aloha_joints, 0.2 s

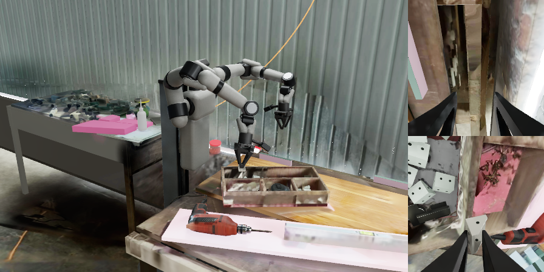R joints -114 34 -115 -89 103 66 2, 414 -258 152, 4 -36 -93, 60 -73 31, 14. L joints -62 80 -49 -107 -38 -77 -54, 399 303 158, 5 0 -100, 8 100 1, 39. Torso joints 560. Base. Camera 1028 -1626 827, -47 81 -34, 86 50 0
[-1.086, 1.398, -0.863, -1.859, -0.663, -1.339, -0.946, 0.43, -1.994, 0.594, -2.007, -1.550, 1.790, 1.153, 0.043, 0.16, 0.560, 0.000, 0.000, 0.000]

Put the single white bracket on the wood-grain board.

[-1.086, 1.398, -0.863, -1.859, -0.663, -1.339, -0.946, 0.45, -2.042, 0.571, -1.971, -1.712, 1.660, 1.107, -0.006, 0.00, 0.560, 0.000, 0.000, 0.000]
